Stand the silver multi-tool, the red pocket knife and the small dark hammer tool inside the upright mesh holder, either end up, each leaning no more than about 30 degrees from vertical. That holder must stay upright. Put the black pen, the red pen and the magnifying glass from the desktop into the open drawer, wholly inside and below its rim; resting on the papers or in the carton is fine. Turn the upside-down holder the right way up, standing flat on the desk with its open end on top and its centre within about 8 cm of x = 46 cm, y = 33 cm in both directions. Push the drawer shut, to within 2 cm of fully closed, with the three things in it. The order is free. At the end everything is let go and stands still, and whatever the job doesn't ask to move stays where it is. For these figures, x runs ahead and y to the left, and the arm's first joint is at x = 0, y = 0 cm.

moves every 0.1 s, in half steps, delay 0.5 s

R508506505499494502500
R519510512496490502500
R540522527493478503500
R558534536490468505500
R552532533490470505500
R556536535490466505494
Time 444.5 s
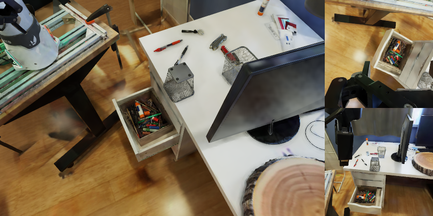C563 R427577324495595531559478578088e366486400

R559538535488464504494
R554536531488468504500
R557538533488464504500
R560540536487462506500
R555536530490464505500
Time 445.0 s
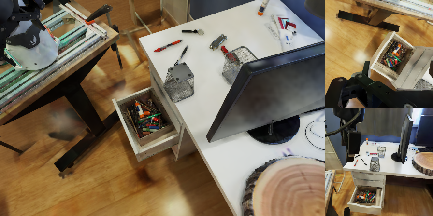C563 R434581330488596526548483586088e366485398

R558538532489462507495
R562540532487460506495
R557536526490464505500
R559538530489462507500
R563540531489460507500
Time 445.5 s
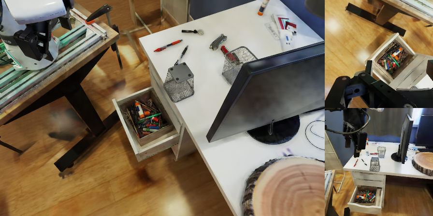C563 R445587337480597517530490595082e369484396

R559534526490464505500
R566534530489462507495
R572534531489460507495
R568528527490464505500
R573532530490462505500
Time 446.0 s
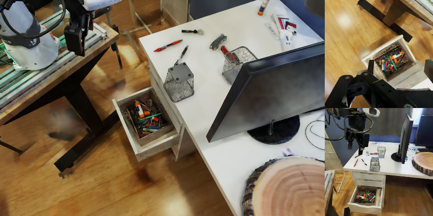C563 R456594345474596505508497600077e375482392

R577534532489462507500
R570530528489466507500
R576534534489466507495
R581536537489464507495
R574534532490468505500
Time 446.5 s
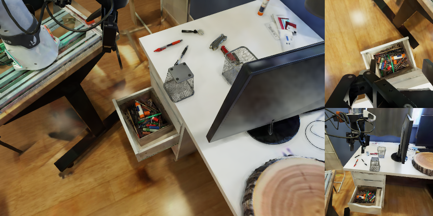C563 R466601353471595492485503599072e385480388

R578536537490468505500
R581538540488466504500
R576534534490470505500
R579536540490468505494
R583540541490466505494
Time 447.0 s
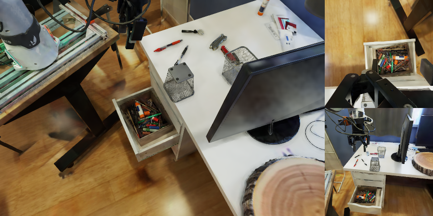C563 R477607359470593479461509592067e397480385

R576536536490470505500
R579538540490468505500
R582540542488466504500
R573534539490470505500
R575536542489470507495
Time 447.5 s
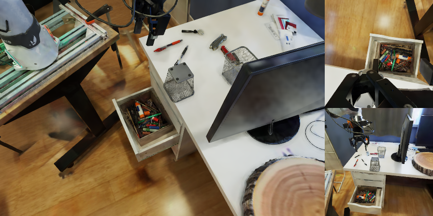C563 R489613366473590466441512580063e410483383

R578536542486468508495
R572532536487470506500
R574534540487470506500
R576536541487468506500
R569532536489470507500
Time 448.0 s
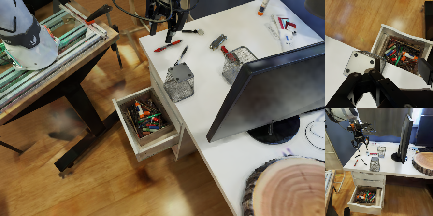C563 R501620374480587456424515563060e424487381

R574534540487468509495
R578536542486464510495
R572530536487466509500
R574534540487466509500
R579536540486462510500
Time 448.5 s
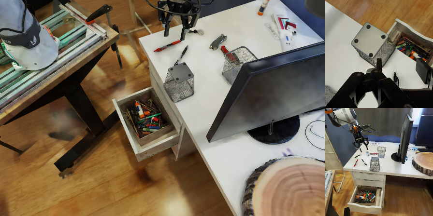C563 R513626382488583446412516545056e436494383

R573532534487466509500
R576534536486466510495
R581536537486464510495
R574532532487466509500
R577536535486464508491
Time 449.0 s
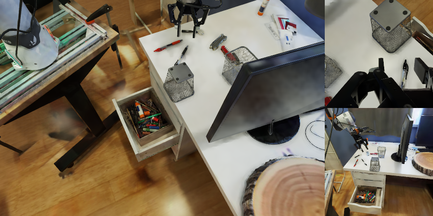C563 R524632390498579439404515524051e446502386

R581538537485462509491
R574532532486466508494
R576536536486466508500
R578536537486464508500
R575532535486466508500
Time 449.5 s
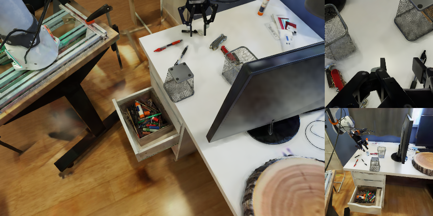C563 R536639398509576435401512501045e454512390

R570532532486470508500
R563528528489474507500
R556524524490476505500
R549520519491480504500
R544516516493482503500
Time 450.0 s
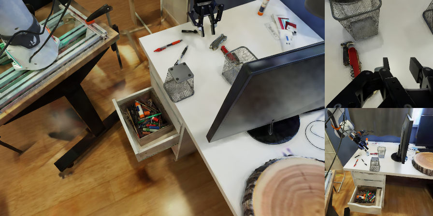C563 R548645405521572433403508478037e459521395

R538514515493486503500
R535512512496486502500
R533512511496488502500
R530512512496488502500
R530512512496488502500
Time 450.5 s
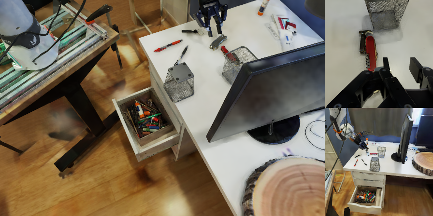C563 R556649410528569433407503464037e463528399

R527512510497490501500
R522510507497492501500
R518506505498492499500
R517504503500494500500
R515504502
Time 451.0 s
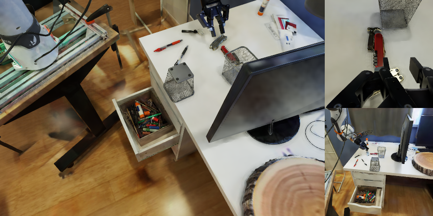C563 R560651412531568433409501458037e464531401

R513504501
R513504501
R513504501
R512502500
R509502501
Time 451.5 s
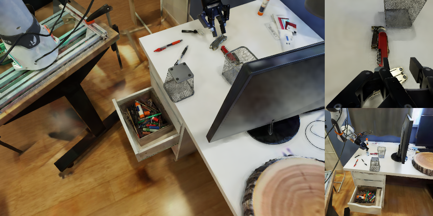C563 R561652413533567433410500456037e464533401

R508504503
R508504503
R508504503
R508502503
R508502503
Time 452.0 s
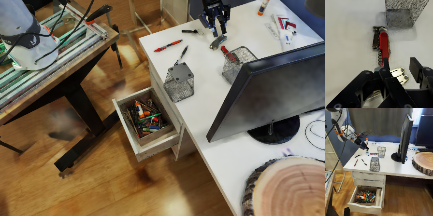C563 R562652413533567434410500456037e464533401

R506502502
R506502502
R506502502
R506502502
R506502502
R506502502
R504502500
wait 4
R525506487499502502500
R545510477498504503500
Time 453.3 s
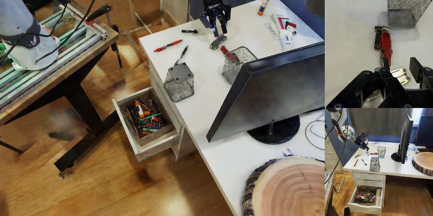C563 R562652413534567434411500455037e464534402

R543512477
R532532480499506502500
R515546484501506503500
R507552488
R505548489
R507540493
R507530493
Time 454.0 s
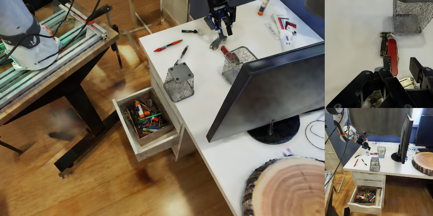C563 R568652410534566433411499454037e465537402

R508522495
R507520497
R505520496
R505520496
R502518497
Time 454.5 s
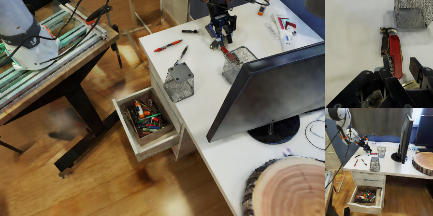C563 R569661408532567433410498456037e467544402

R504512498
R503506499
hold
hold
hold
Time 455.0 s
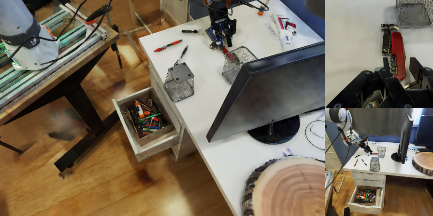C563 R570664407531567433410498456037e468547402

hold
hold
R498502499500500500463
R498500499500500500463
R498500499500500500466
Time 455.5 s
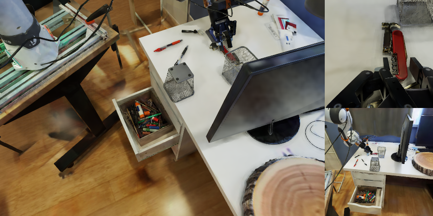C563 R571665407532567433410499456037e468549402

R499500497500500500476
R501500498500500500481
R501500498500500500481
R500500500500500500481
hold
hold
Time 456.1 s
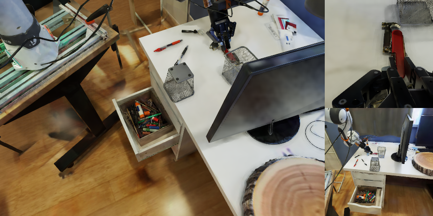C563 R570665407531567433410498456020e468549402

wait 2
R497478505
R495458511
R492420521502504497490
R487386528504510493490
R479376522509522486490
R468378513512534481490
R462390504515544476490
R460402500517548473490
R459410498520550472490
R460412500520550472490
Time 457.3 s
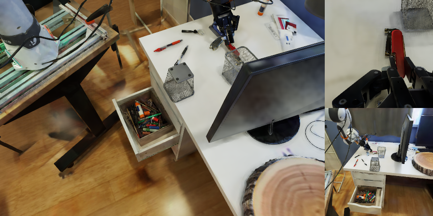C563 R573657410533567434410502457019e467545403

R460410500518550471490
R460410500518550471490
R460410500519552470490
R460410500519552470490
R462416497518552471490
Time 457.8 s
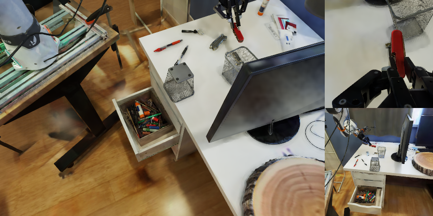C563 R573639412529569433404521479019e464535403

R463422495518550471490
R465434492518552471490
R465444488518552471490
R468458480515552472490
R471468475515554472490
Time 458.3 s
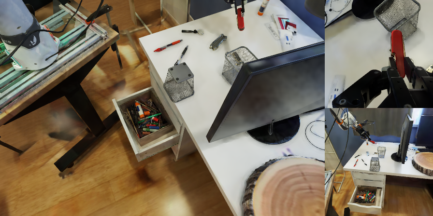C563 R573625413525571435409540509019e462528402

R474478470514554474490
R476486466514554474490
R479490463514554474490
R479494463513556472490
R480494464513556472490
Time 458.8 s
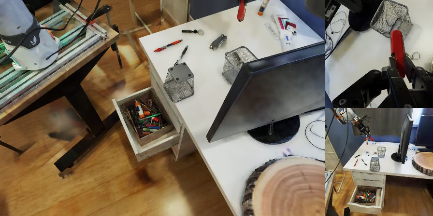C563 R572615413521574436425554538019e459523402

R483496468514554474490
R484496469514554474490
R484498469514554474490
R487500468513554472490
R487500468513554472490
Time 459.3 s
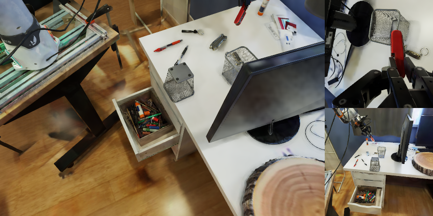C563 R571614407516576437451561562019e459522400

R488502471513554472490
R489504472513556472490
R491504473511556471490
R494506472511556471490
R494508472510556473490
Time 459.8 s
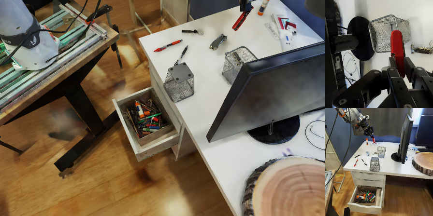C563 R571615401511578439483562576019e460522398

R494510472512556474490
R495512473512556474490
R495512473512556474490
R495512473510556473490
R495512473509556475490
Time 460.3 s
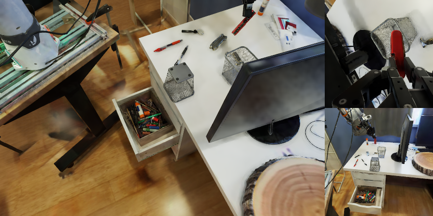C563 R571615395506580440519558579019e460523397

R494510475509556475490
R494510475509556475490
R494510475506556475490
R495512473506556475490
R494512475505558477490
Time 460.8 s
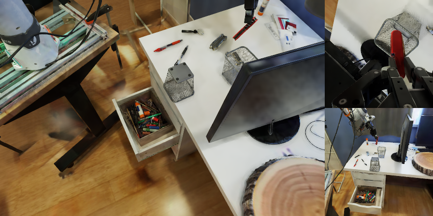C563 R572616389502582442552548570019e461524395

R494514475505558477490
R493512474505558477490
R491512473504558479490
R490510475506558480490
R489508476506554483490
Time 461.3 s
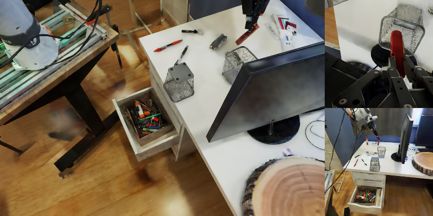C563 R573617383498583444579536551019e462526394

R487506483506546487490
R486506484504542490490
R485506486504540490490
R484508488504540490490
R483508489503536492490
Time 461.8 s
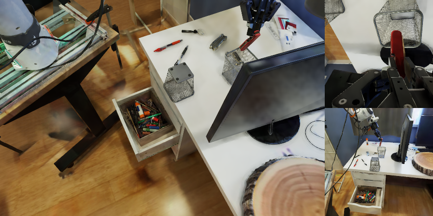C563 R574619378495585447595521524019e464529393

R485506490503532495490
R483504497504524498490
R484502499504518500490
R482502503505514503490
R480502502504512505490
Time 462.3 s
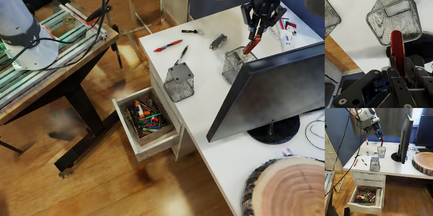C563 R575620374493586449599511503019e465531392

R480502502504510505490
R480504502504510505490
R480504502504510505490
R480504502504510505490
R480502502504510505490
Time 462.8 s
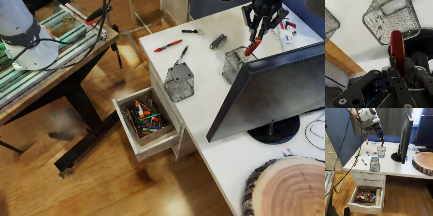C563 R575620373492586450600507496019e465532391

R480502502504510505490
R480502502504510505490
R480502502504510505490
R480502502504510505490
R485502502503508502490
R492502502502506501490
R494500501
R496500502
R496500502
R496500502
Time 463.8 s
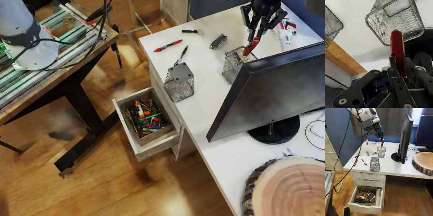C563 R574620373489586451599509493019e466532391

R496502502
R496502502
R496502502
R496500502
R498500503
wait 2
R496522500
R493542496
R493570493
R493590489
R495598485501496498490
R497572486
R500560486
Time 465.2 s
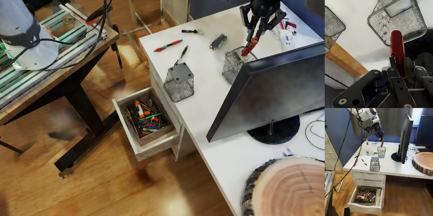C563 R573621373488586451599509491019e466533391

R500546488
R502542489
R502542489
R502538489
R502532489
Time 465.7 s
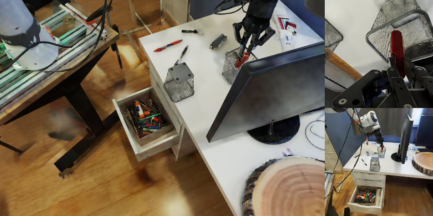C563 R571636371486587452599511491019e468538390

R503520492
R504516493
R504516493
R504518493
R504522493
